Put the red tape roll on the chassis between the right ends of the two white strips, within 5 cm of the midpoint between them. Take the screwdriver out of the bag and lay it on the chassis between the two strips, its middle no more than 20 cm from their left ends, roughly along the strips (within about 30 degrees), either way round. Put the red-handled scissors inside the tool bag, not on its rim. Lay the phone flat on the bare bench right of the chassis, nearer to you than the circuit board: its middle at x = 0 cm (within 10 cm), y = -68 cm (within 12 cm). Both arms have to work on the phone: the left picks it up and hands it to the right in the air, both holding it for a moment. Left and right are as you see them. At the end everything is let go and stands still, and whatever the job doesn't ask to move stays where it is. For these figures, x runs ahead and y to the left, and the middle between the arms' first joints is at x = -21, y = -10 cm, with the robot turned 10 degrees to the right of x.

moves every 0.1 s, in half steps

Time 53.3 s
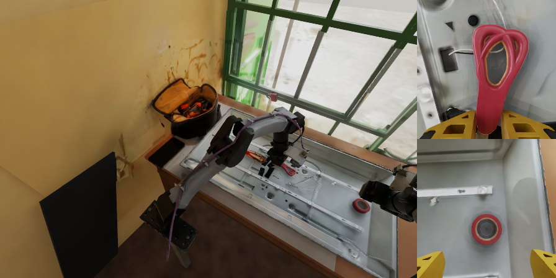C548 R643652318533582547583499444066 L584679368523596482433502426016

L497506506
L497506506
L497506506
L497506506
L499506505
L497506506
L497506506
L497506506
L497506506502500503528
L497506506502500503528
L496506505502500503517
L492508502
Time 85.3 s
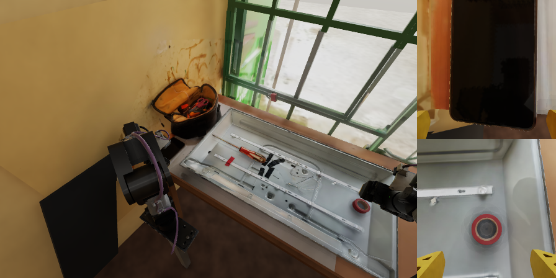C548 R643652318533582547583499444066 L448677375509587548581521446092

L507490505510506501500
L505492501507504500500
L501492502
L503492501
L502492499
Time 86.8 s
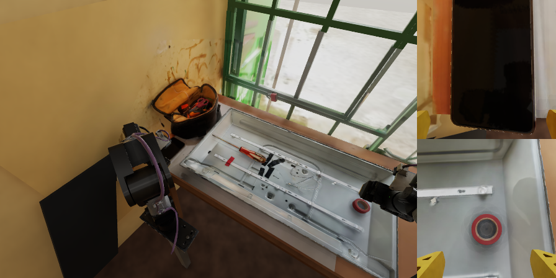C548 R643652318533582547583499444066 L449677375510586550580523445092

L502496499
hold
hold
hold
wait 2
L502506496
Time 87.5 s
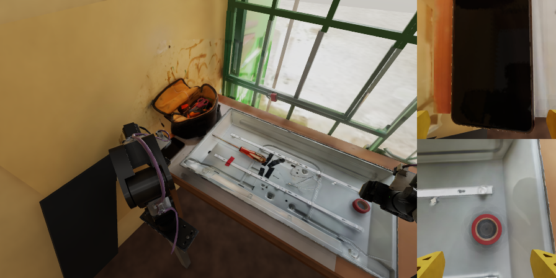C548 R643652318533582547583499444066 L449676375510585551580524445092

L506512490
L507522492496498498500
L502528496495498496500
L498530504497498495500
L497538502493498492500
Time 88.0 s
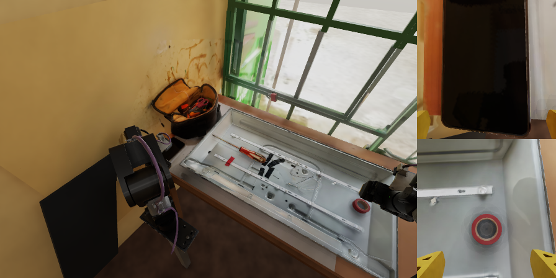C548 R643652318533582547583499444066 L450680374511586550580522444092

L500532500493500492500
L493522504493498492500
L488516507495498491500
L488514507494500494500
L484514509493500495500
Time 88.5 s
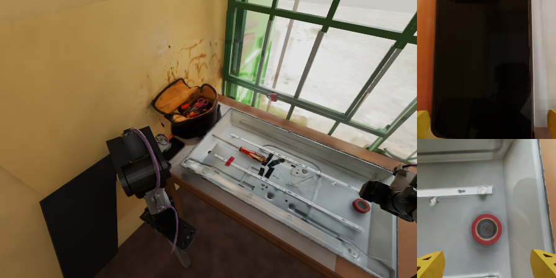C548 R643652318533582547583499444066 L449682375516586549581517445092

L482514508491500496500
L481514506489500497500
L485516502487500494500
L489518497482500489500
L490520494479500484500
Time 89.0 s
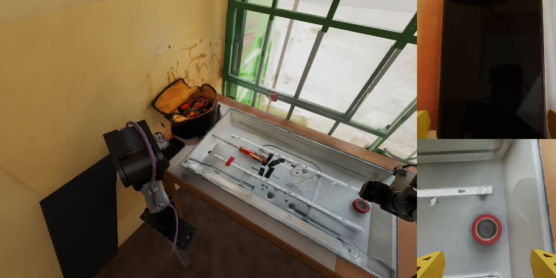C548 R643652318533582547583499444066 L448683377520586547582511444092

L490520494477500483500
L491518492480500486500
L494516490483502491500
L496514489485502495500
L495512491487500498500
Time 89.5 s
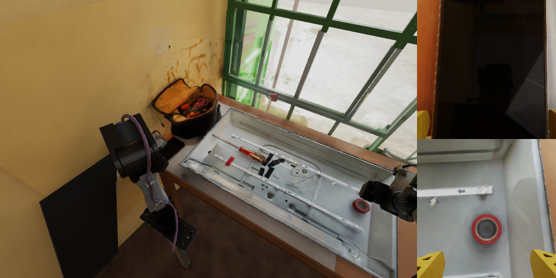C548 R643652318533582547583499444066 L447684377526586543582504443092

L495512491487500498500
L495512491489500497500
L495512491489500497500
L495512491489500497500
L495512491488500500500
L495512491488500500500
L495510491490500499500
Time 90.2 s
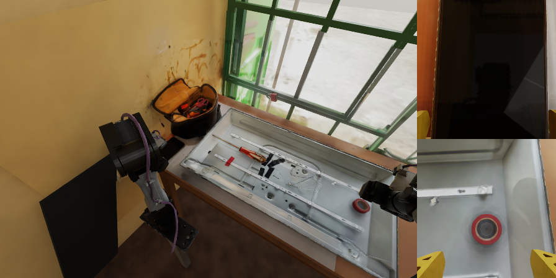C548 R643652318533582547583499444066 L447684377527586542582502443092

L495510491491500501500
L495510491491500501500
L495510491491500501500
L495510491491500501500
L495510491491500501500
L495510491491498501500
L495510491491498501500
L495510491493498500500
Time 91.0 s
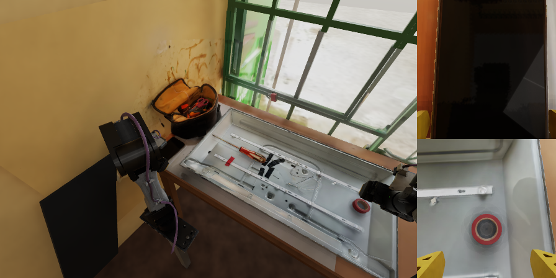C548 R643652318533582547583499444066 L447684377528587542582501443092

L495510491494498501500
L495510491494498501500
L495510491492500502500
L495510491492500502500
L495510491492500502500
L495508491494498501500
L495508491494498501500
L495508491494498501500
L495508491494500501500
L495512491494500501500
L495516491494500501500
L497516490494498501500
L497516490495498503500
L497516490493500504500
L497516490492500502500
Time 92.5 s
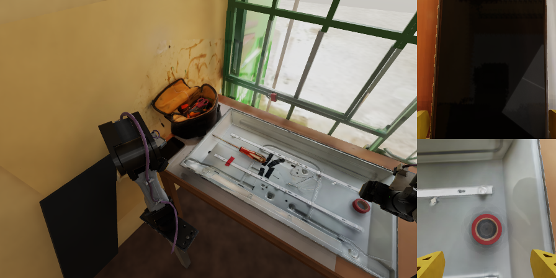C548 R643652318533582547583499444066 L447685377528587541582501443092

L497516490492500502460
L497516490493500504460
L497516490493498504460
L497516490493498504460
L497516490493498504460
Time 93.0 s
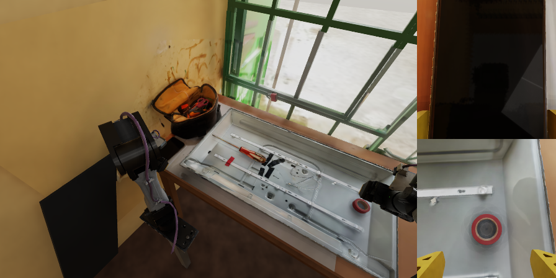C548 R643652318533582547583499444066 L447685377529587541582500443089

L497516490493498504490
L497516490493498504490
L497516490493498504490
L497516490493498504490
L497514490495498503490
L497514490495498503490
L497514490494498501490
L497514490495500503490
R493496504500504504527 L490496483
R485490506500510512527 L482478473498500501490
R482486508500516516515 L479448471499502503490
R478480510500520521500 L482420473501504502490
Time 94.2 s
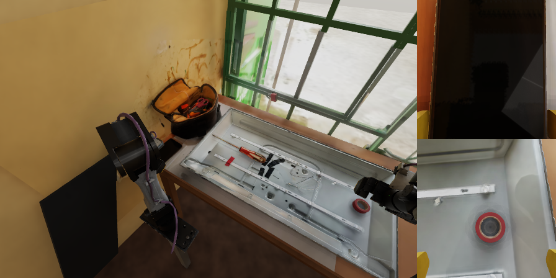C548 R642651318532582547581502442092 L445684375528587540583499444089

R478482510499522522500 L493394483503508501490
R484494504497518518500 L502408496508508498490
R481502504496518521500 L513406495510508497490
R479502503494520522500 L525404488506510494490
R476496507495522524500 L528388489506512494490
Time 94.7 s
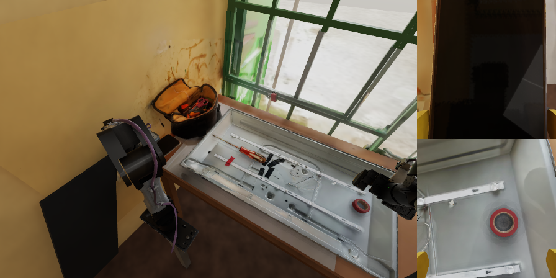C548 R638647320527585545574511434092 L443670371527589537580500440089

R481494504495518519500 L521400497509510495490
R480496502496520521500 L548418491509514495490
R478498501494522522500 L579436480507518492490
R473496506494522526500 L597434477507522492490
R479498503495518519500 L580444482507518492490
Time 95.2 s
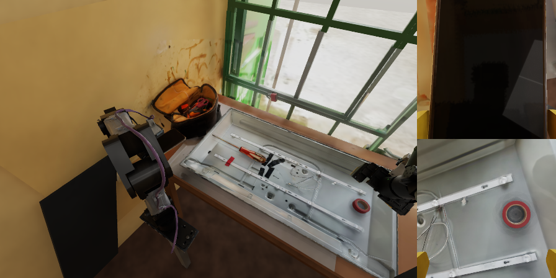C548 R634644322523587543566519427092 L450658370529589535574502432089

R480498502496518521500 L583460480506516490490
R475498501494520522500 L589474479503516489490
R473492506495522524500 L607476478506518490490
R476496507496518521500 L588480477503512489490
R474498503495518524500 L584482477503508489490
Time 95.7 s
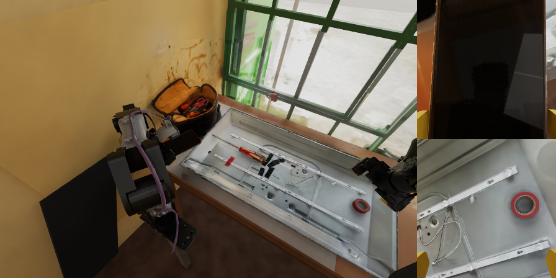C548 R632642324520589541556524421092 L464656367535589531563503422089

R472500504494518526500 L585484479501508490490
R467496507495520528500 L600486477503514489490
R471498505495516524500 L580482482504508491490
R468498505495516524500 L574482485504506491490
R468498505494518526500 L579484485504506491490
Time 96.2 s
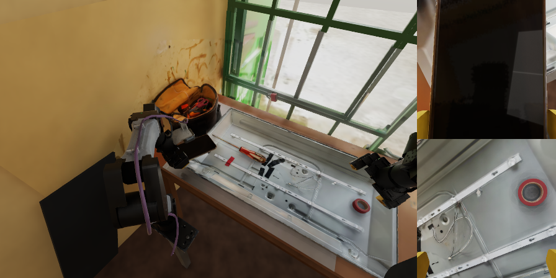C548 R628640325515591539545529416092 L480655363539589525553500415089

R466496508495520528500 L595486480504510491490
R471498505496516525500 L574484488507504492490
R468498505496516525500 L570482494508502491490
R467498503494518526500 L575482498508502491490
R465494507495520528500 L592482496510508490490
